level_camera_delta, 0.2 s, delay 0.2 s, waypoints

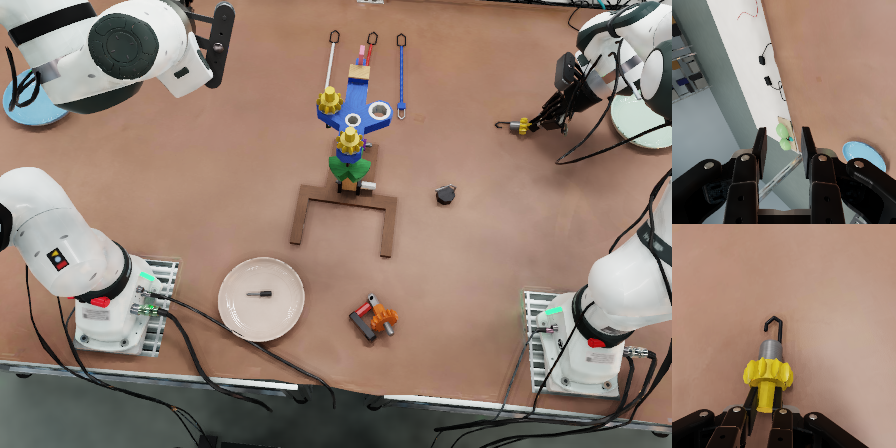R 547 1116 765, -51 86 -5, 32 25 92, 17. L -250 651 654, -7 65 76, -28 72 -64, 32. Camera 1153, 1 92 39, 100 -1 0

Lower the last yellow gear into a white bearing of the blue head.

R500467500501500501483 L500500500500499500499
